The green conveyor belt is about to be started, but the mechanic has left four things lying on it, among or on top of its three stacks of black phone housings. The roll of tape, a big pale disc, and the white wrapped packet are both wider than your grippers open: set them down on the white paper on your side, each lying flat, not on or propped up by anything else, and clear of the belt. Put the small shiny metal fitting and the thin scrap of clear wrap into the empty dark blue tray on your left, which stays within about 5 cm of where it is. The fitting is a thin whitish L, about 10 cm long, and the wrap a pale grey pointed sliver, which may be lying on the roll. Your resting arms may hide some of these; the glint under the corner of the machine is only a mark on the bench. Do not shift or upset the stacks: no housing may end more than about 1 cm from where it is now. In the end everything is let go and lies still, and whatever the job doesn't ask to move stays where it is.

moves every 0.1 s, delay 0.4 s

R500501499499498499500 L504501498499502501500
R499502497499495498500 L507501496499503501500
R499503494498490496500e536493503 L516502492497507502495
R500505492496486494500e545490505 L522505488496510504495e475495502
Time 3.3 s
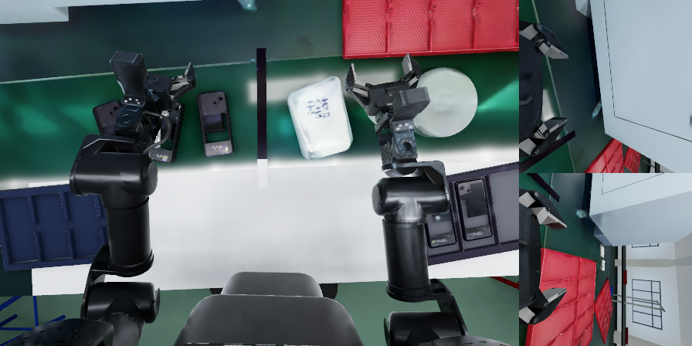C596 R553676296485525596599501515107e566642160 L441679296513558580599499485107e429644171

R501507490496483491492 L526505487495512505492e471494504
R499506490496483491492 L525505486495513505495
R499506490495483491490 L528503487496513504493
R499505491496483492494 L528504486495513505495
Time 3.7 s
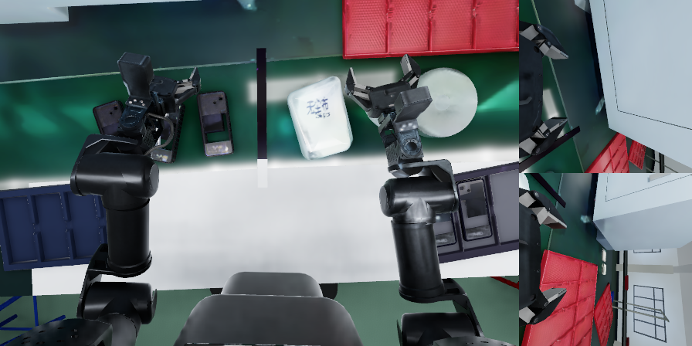C596 R552677294476529593597499525107e573640160 L445680293517561578598500479105e426643171

R499505491496483492493 L528503486495513505493
R500507490496483492495 L528502488495513504495
R500506491496482491493 L528504487495513504493
R501506491496483491495 L528503487496513505495
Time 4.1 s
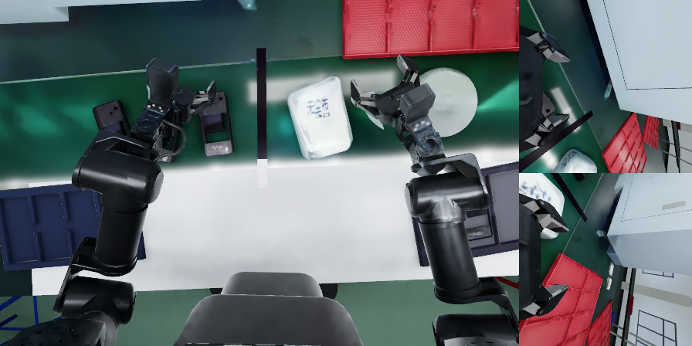C596 R551680290459539582587491548097e587636163 L455683287525568569592505462097e418641173

R501506492496483492493 L528503487496513505493
R500507491496483492495 L528503487495513504495
R501506492496483492493 L527503487495513504493
R500505492496483492500 L527504487496513505495
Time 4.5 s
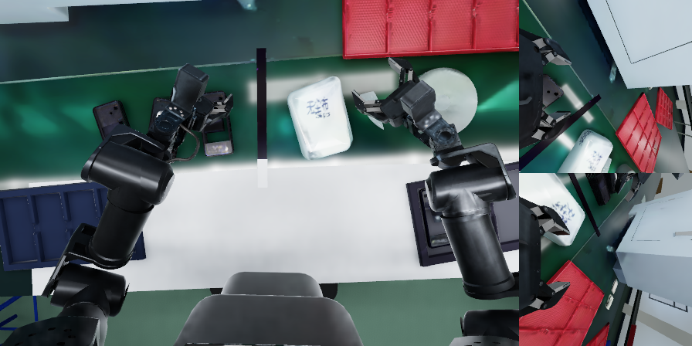C596 R551683285444549567571487569090e597631168 L466685280532575558584507445089e414640179

R501506492496483491494 L527505487496513505493
R500506492496483492500 L527505487495513505495
R501505492496483492493 L526504488495512505493
R501505492496483492495 L527503488495512505495
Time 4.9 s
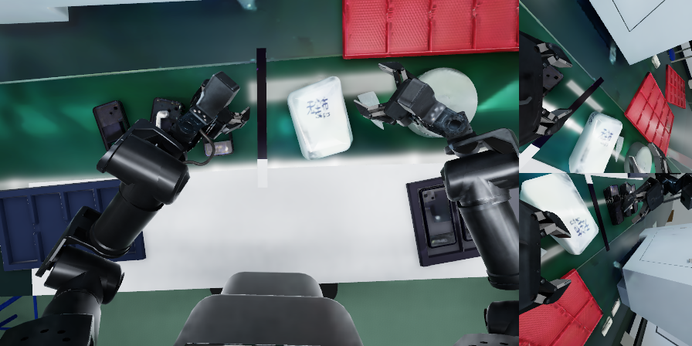C596 R550686281436560548550486585082e604627174 L477687274537580547572507431082e413639187

R501505493496483492493 L529503487495513504493
R500506493496483492495 L528504487496513504495
R500505493497483493493 L526504488496512504493
R500504495497486494495 L524503489496511504495e509492527
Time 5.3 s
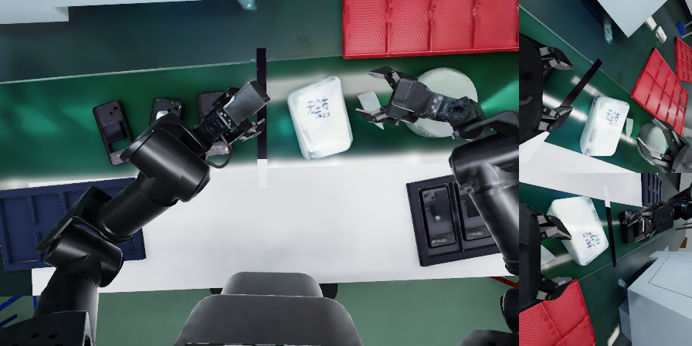C596 R550689276433569527526488596075e607623182 L487690268538586534558507419074e415638196

R501503497498490495500 L517502493497508503500e507493522
R500502498498491496500 L512501496498506503495
R500502497498492496500 L512501494498506502500
R499501498499494497500 L512501495498505501500
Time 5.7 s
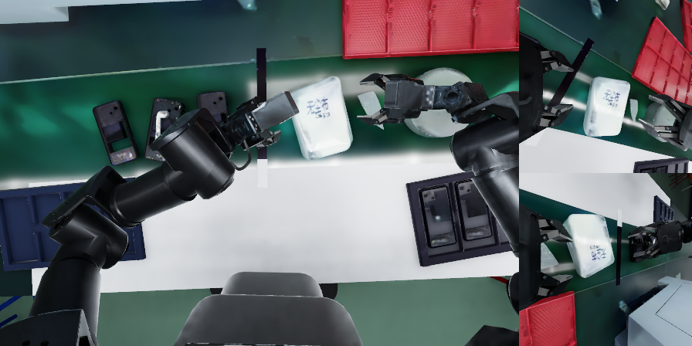C596 R549691272437577506501493600067e608622190 L497692261537590521543503410067e419636206

R499501498499495498500 L508501497499504501500
R499502498499495498500 L508501497499504501500
R499501499499497499500 L506500497499503501500
R499501499499497499495 L506500497499502501500
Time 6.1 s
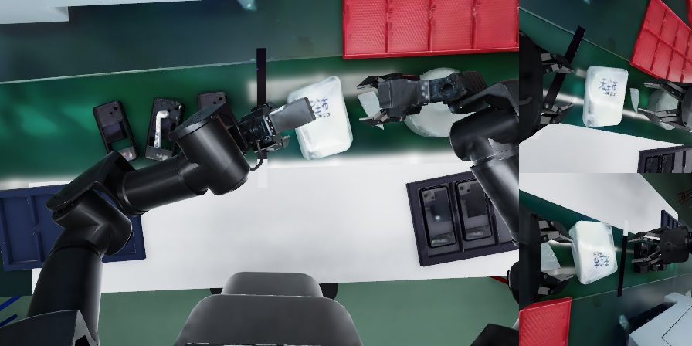C596 R550692270441581496489497599065e607621194 L502692259536592515535502406062e422634212

R500502498499496498495 L506501497499503501500
R499501498499496498500 L507501497499503501500e503494511
L504500499
L501499503
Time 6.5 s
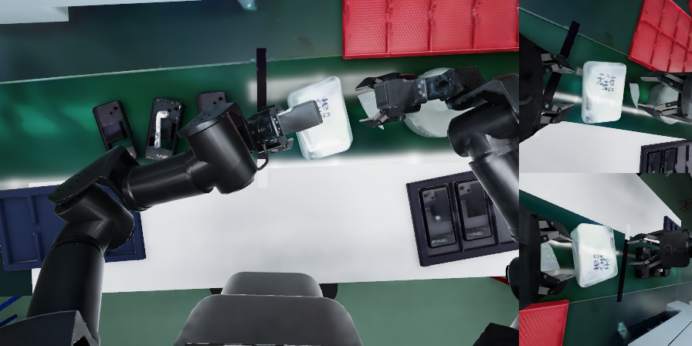C596 R550693269443582492483499599065e607621196 L505693257535593512531501405061e423633215

hold
hold
hold
hold
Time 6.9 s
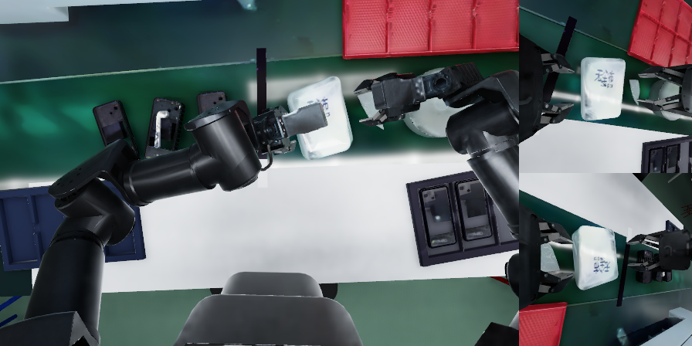C596 R550693269445583488480500598061e606621198 L506693256534593510528500404061e424632218

R499509500500498500500 L501507500
R498518501500495500500 L502515499500499500500
R497528500500496500500 L501527497499498500500
R497532502500497500500 L501534495
R495527499 L502529496
R493518499500500501500 L505520498
R489508498 L511507501500500499500
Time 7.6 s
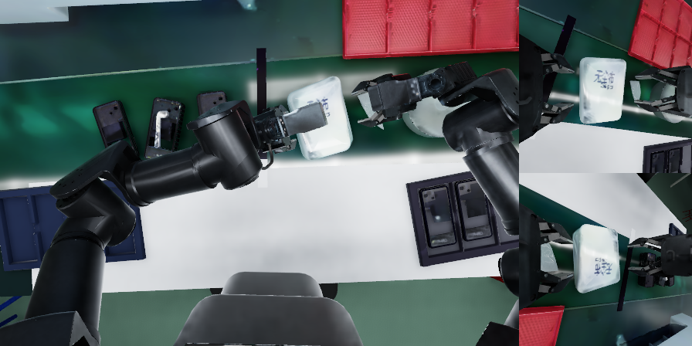C596 R549698269446583486475500597061e604623199 L507697257535593511529501404061e425633217

R487502497500500502500 L513500501500500498500
R484499496 L514496502501501498500e505497507
R481498494500499503500 L517494503501501497500e506496509
R482496494500498503500 L517492503501502497500
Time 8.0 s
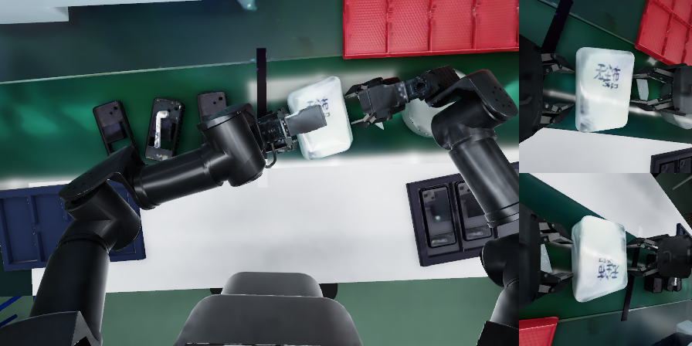C596 R547708268446583485473500596061e599626202 L509706257535593511530500405061e426634215

R481493494500498503500 L517489502501501497500
R482485494500497504500 L516481502502501496500
R483478493500497504500 L516473502502501495500
R485479493500498504500 L517471502502502495500
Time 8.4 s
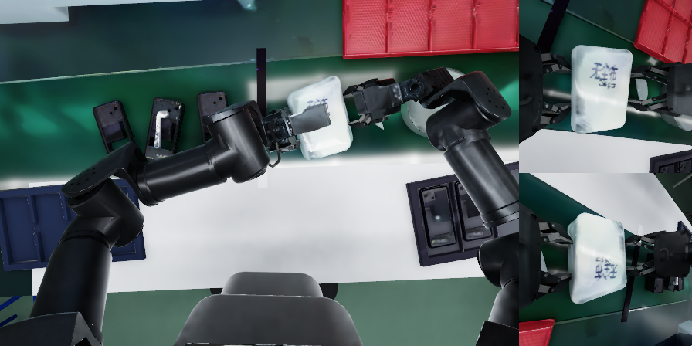C596 R545708268446583486474500597061e598626202 L510707257534593511530500405061e428633217

R485482492500498504500 L516475503501502495500
R485489492499498504500 L517481503501502495500
R485494493499497504500 L516486503502501495500
R484496492499497504500 L516488502502501495500
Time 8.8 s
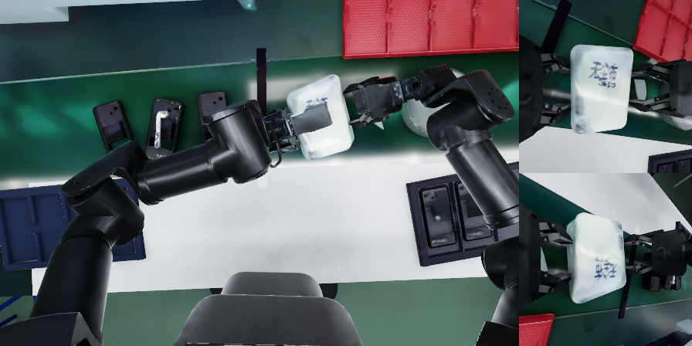C596 R545704268447584486474500597061e600626201 L510703257533594511531500405061e428633218

R484496492499497504500 L516489502502501495500e501497505
R484497492499498504500 L516489502502502496500e501497506
R484497493499498504500 L515489504502502496500
R484497493499498504500 L516490503502502495500
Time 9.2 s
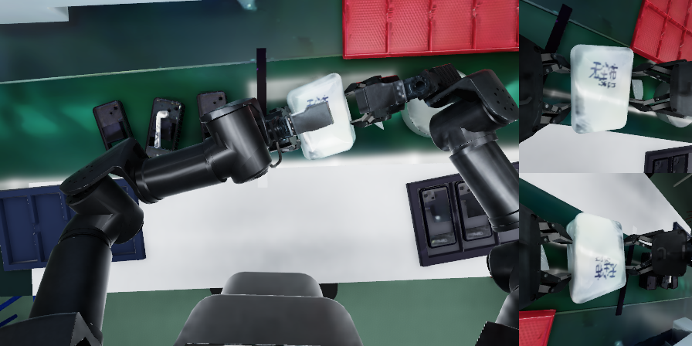C596 R545701268447584486474500597061e601625200 L510701257533594510530500405061e428632219

R484497492499497504500 L516490502501501495500
R484497492499497504500 L516490502501501495500
R480494485499497504500 L511488495501501495500
R475492478499497504500 L506486488502501495500
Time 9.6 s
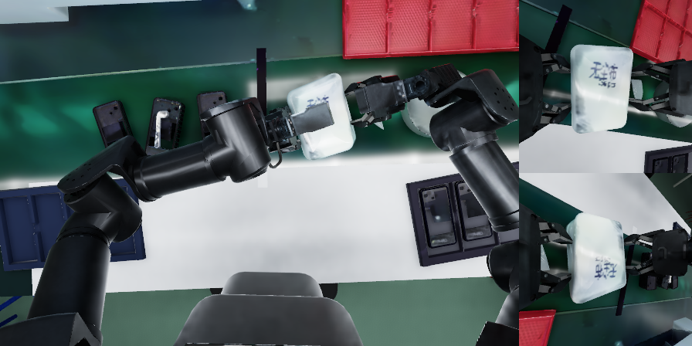C596 R545701268447584486474500597061e601625200 L510700257533594511530500405061e428632219

R470489469499497504500 L501483478502500496500
R468488463499497504500 L498482473501500495500
R468488462499497504500 L498482472501500495500
R468489461499496504500 L497484472501500495500
R467489460499496504500 L496484471501500495500e482502480
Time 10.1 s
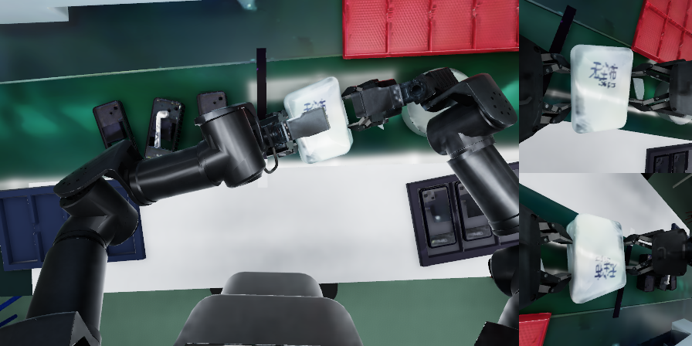C596 R542700265447584486474500597061e602625198 L507699253532594511531501405061e425633216

R467489459499496504500 L495485471500499495500e481501480
R466492459499496504500 L493488472500499495500
R465495459498496504500 L491491472501499495500
R464496458498496504500 L491492471501500496500
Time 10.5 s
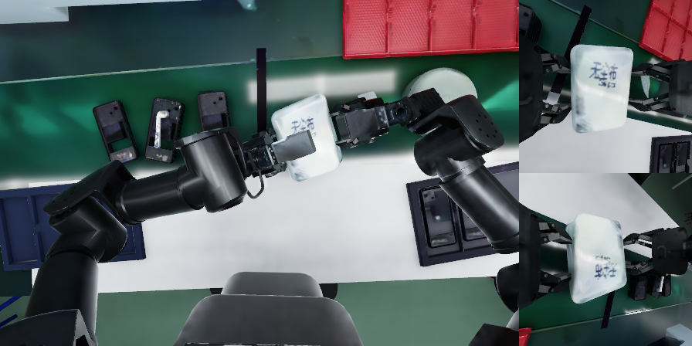C596 R535696255447584486473500596061e605625191 L500696242532594512532501405061e418635208

R464496459498497504500 L490492472501499496500
R464495458498496504500 L490493472501499496500
R464495458498496504500 L490493472501499496500e473487480
R464495459498497505500 L489494472501499496500e471483483
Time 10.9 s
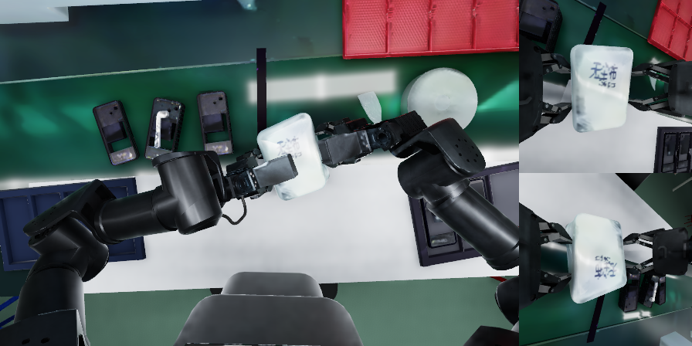C596 R526695244447584485472499596061e605625186 L492694231533594512534501406061e408634199

R463495459497497505500 L488494473501499496500
R464495459497496504500 L489495473500499496500
R463497460498496504500 L488497474500499496500
R462498459498497504500 L487498474501499496500
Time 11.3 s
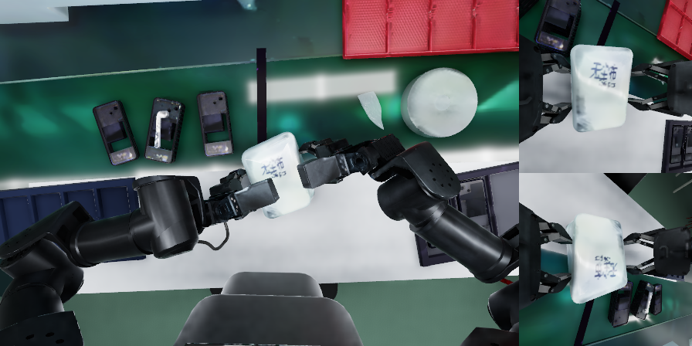C596 R517695233448584485471499596061e603628182 L483694219533594513535501406061e398630190

R464498461497497504500 L489498477501499496500
R464498462497497504500 L489499477500500496500
R462499462497497504500 L488500477501500496500
R464499462497497505500 L490499478500500497500
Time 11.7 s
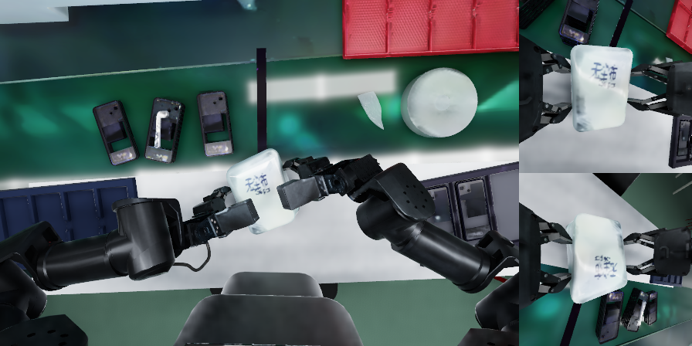C596 R507696223448584485469498595061e599631178 L473695209533593514536501407061e386621183

R464501462497497505500 L490500478500499496500
R464503463497498504500 L491502479501499495500
R469500467497497504500 L495501484501499496500
R474501472497497504500 L501503490501499496500
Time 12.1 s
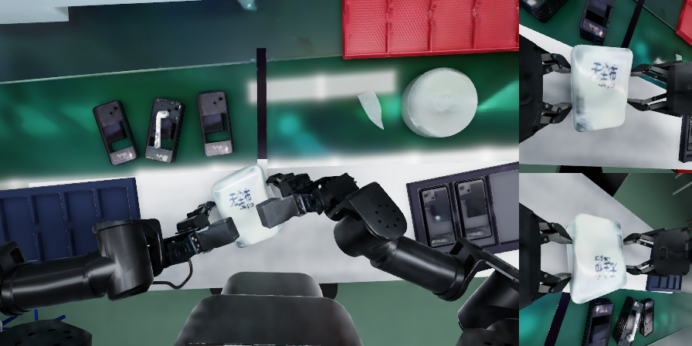C596 R497698214448584484469499595061e593634175 L464698199533593514537501407061e377609178

R477505477498498504500 L503506495501500496500
R483504480497498503500 L504505495500500496500
R490501486498498503500 L506502499501499496500
R496500492498498503500 L503500500501500497500
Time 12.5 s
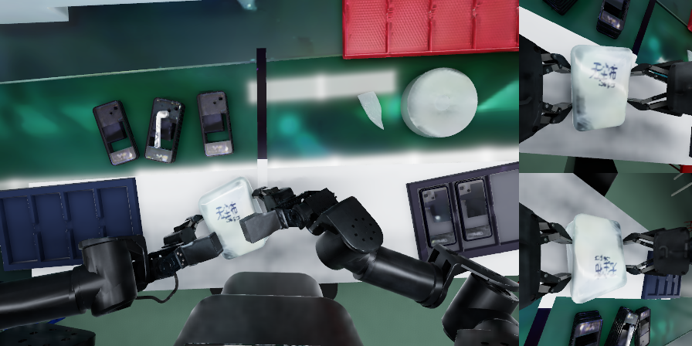C596 R489702206448584484468499595061e587637172 L456701191533593514537501407061e372601176

R500500493498498502500 L500500498500500499500
R502500495 L500499500
R503500498 L498500500
R504501500 L496501499
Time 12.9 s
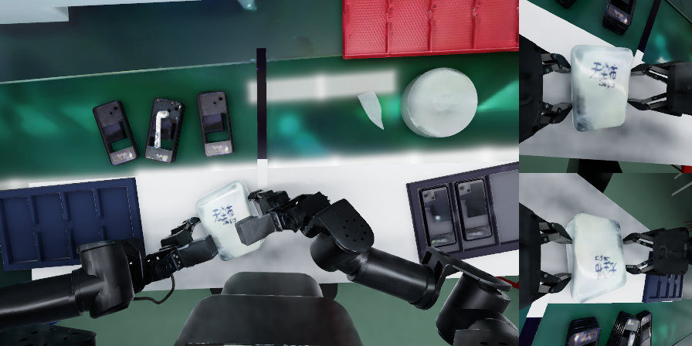C596 R487705204447583483468499595061e585638171 L453704189534593513537500407061e372599175

R506502501500501500500 L494502497
R507503503 L494502496499500501500
R506502503 L494502495
R506503504 L494502495
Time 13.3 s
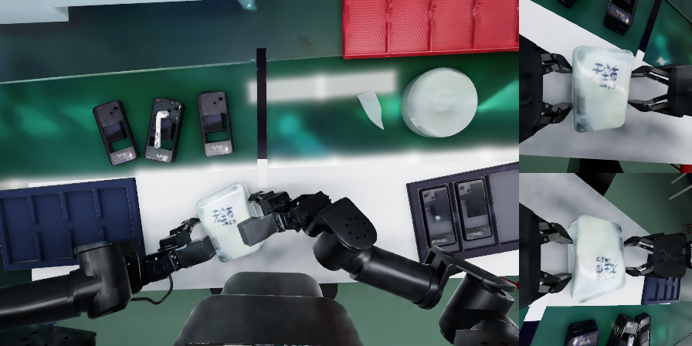C596 R487705203446582481466500594061e587637171 L452705189534593514537500407061e371598175

R505502502 L495502496
R504502502 L497501497
R502501501 L499500498
L499500498
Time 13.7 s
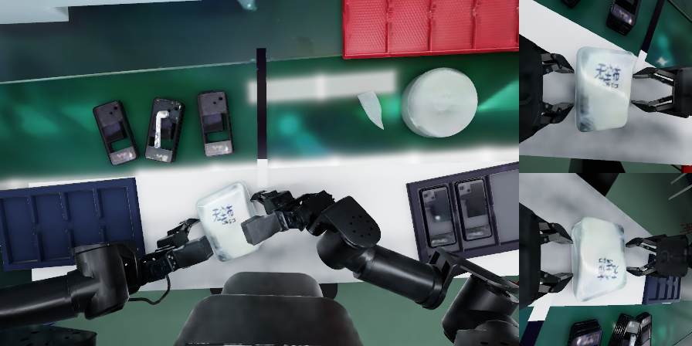C596 R489706203446582481467500594061e588637171 L451705188534593514538500407061e371597175

L499500498
L499500498
hold
hold
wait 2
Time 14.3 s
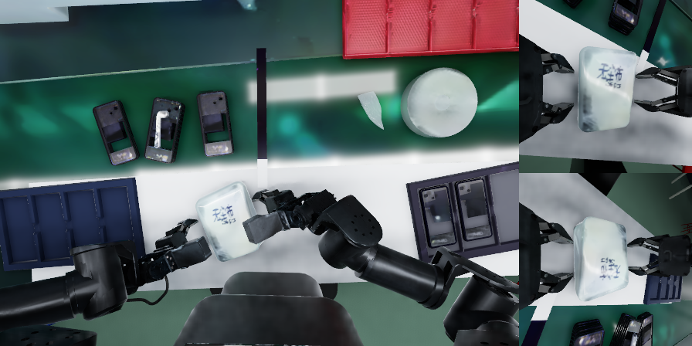C596 R490706204446582482467500594061e588637171 L450705188534593514538500407061e371596175

R501492501500500499500 L499493499
R503485501 L498486499
R505471504500501499500 L494473501500499501500
R509463506 L491464503
R514468515500506498500 L489468515500494502500
R520479522500511497500 L488477526499489502500
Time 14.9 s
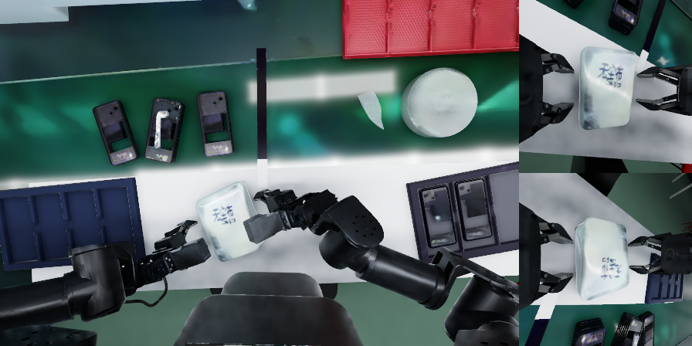C596 R491704204447583482468500595061e589636171 L449703187534593513537499407061e370593176

R513490514500508498500 L492488524501493501500
R513497514499508498500 L492495528501492501495
R518501520498512497500 L491497532499487501495
R518500522499511497500 L490497536501489502500
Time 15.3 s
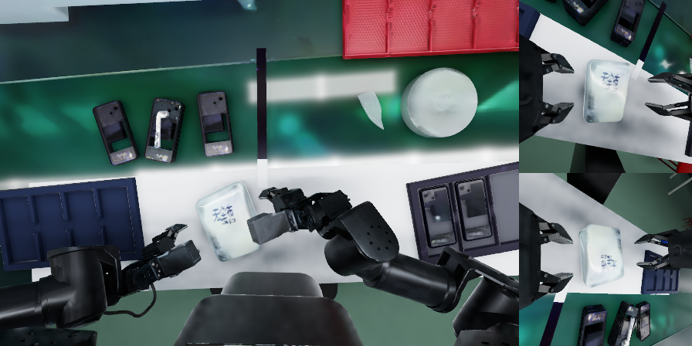C596 R496693208449584485474502597061e592635171 L446692189531594513544498410061e367585179

R518500521499511496500 L489497536501489502500
R520501523498513496500 L489497538500487502500
R516500521499511497500 L491497535501489502500
R516500521499512497500 L491497535500489502500
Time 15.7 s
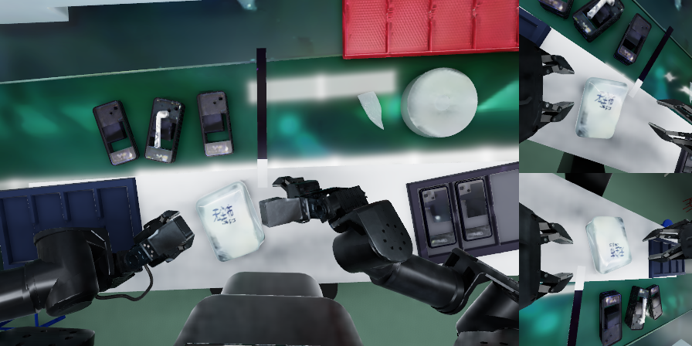C596 R503692215450586491488504599061e593634170 L443689199528595515557496418058e367582182

R518500524499514497500 L489497537499486502500
R516500521499511497500 L490497536501489502500
R517501521499511497500 L491496535500489502495
R519500525499513497500 L490496536499486502495
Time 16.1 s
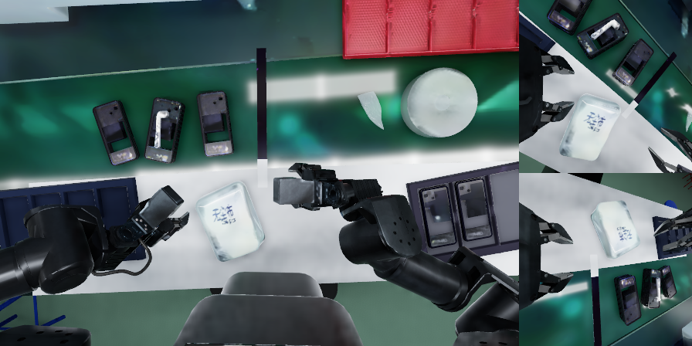C596 R511693223454589497505506600061e593634170 L440688211523596517570496428057e367582183

R516500523499512497500 L491496536501488501500
R516500523499512497500 L491497534500489501500
R518500525499513497500 L490497536499487502500
R516499523499511497500 L491496534500488502500
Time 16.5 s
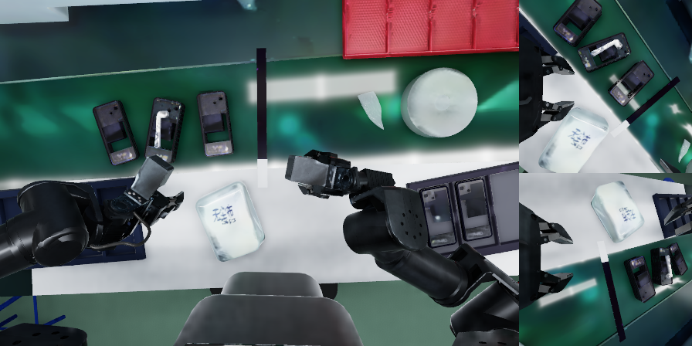C596 R519693232459591503523508597061e591635171 L436687223517597518582497442055e368586185

R516499523499511497495 L492496534500488501500
R519500527499513496495e487507510 L490496536499487501500
R517499524499512497500e486507507 L491496533500489501500
R515500523499512498500 L492498532500489501495e509520509
